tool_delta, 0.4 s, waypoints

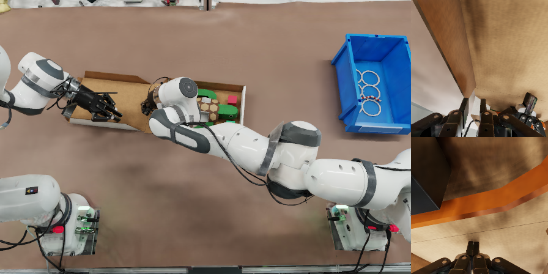R -265 1018 537, -60 77 24, -38 0 -93, 1. L -348 964 455, 72 65 -25, 13 22 97, 17. Camera 1036, 0 93 36, 100 0 0

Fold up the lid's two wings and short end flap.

R513501505499504499499 L540510511502502493501
